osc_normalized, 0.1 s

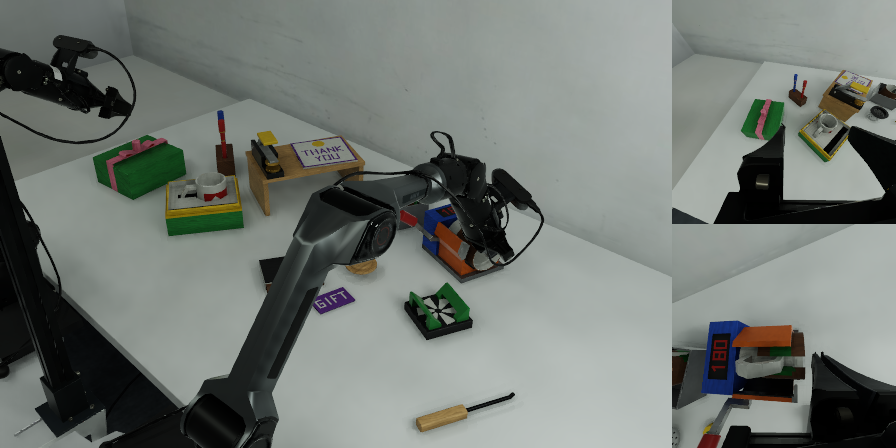R 581 -278 78, 51 -4 -86, -31 -94 -14, 4. L 250 360 261, 79 21 -57, 24 -97 -1, 82. Camera -274 -748 738, 60 59 -54, 70 -71 -1

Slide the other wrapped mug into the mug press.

[-0.008, 0.002, -0.011, -0.008, 0.012, -0.006, 0.94, 0.000, 0.000, 0.000, 0.000, 0.000, 0.000, -0.65]
